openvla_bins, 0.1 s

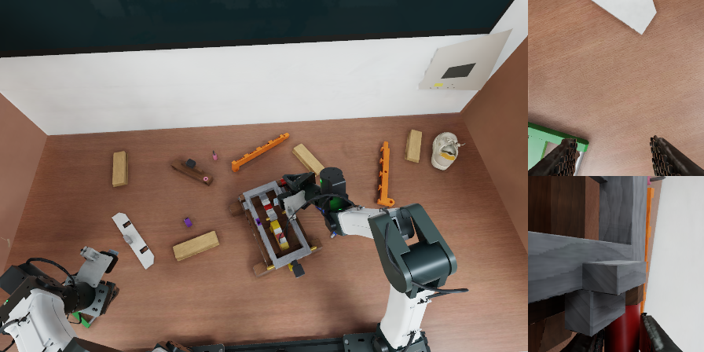R 72 16 883, -66 -33 67, -19 -79 -58, 19. L -396 283 707, 4 24 97, 97 24 -10, 45. Camera 865, -1 -48 -88

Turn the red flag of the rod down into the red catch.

128 128 128 128 128 128 36 110 136 128 125 130 136 128
